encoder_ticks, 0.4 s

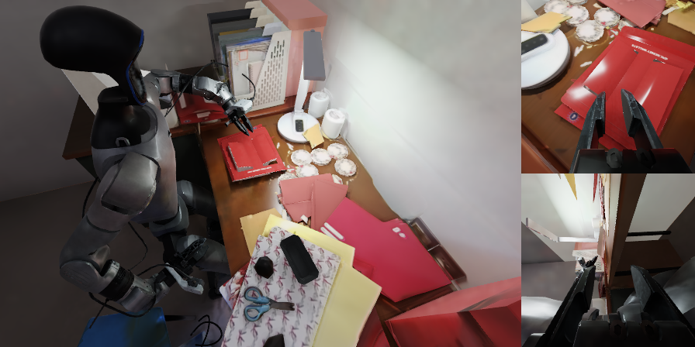R joints 41 -15 -10 14 66 38 73, 62 -164 7, 86 50 -8, -10 0 -100, 47. L joints -23 77 -28 -3 -48 21 -40, 299 184 68, 43 -60 -67, -81 -59 1, 19. Camera 150 -427 647, 18 57 -80, 95 -30 0
2520,1876,1933,2210,2795,2478,2879,47,1785,2926,1728,2016,1507,2285,1588,19

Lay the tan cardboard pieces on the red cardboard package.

2520,1876,1933,2210,2795,2478,2879,46,1726,2899,1714,1843,1450,2445,1724,18
